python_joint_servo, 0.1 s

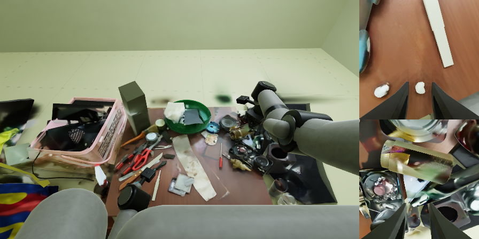R joints -34 -5 17 -42 -78 38 -70, 609 -275 120, 4 3 -100, 65 -76 0, 27. L joints 42 22 -5 -136 -52 65 -56, 305 206 17, 20 -11 -98, -48 -88 0, 27. Torso joints 178. Base. Camera 64 58 726, 69 0 -72, 0 -100 0
right.servo_j([-0.601, -0.093, 0.302, -0.740, -1.368, 0.660, -1.222])
right.gripper.move(0.027)
left.servo_j([0.729, 0.386, -0.092, -2.366, -0.904, 1.141, -0.980])
left.gripper.move(0.027)
torso.move(0.178)
base.move(0.000, 0.000, 0.000)

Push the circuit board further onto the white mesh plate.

right.servo_j([-0.555, -0.090, 0.261, -0.824, -1.355, 0.685, -1.231])
right.gripper.move(0.026)
left.servo_j([0.729, 0.384, -0.091, -2.365, -0.903, 1.137, -0.977])
left.gripper.move(0.028)
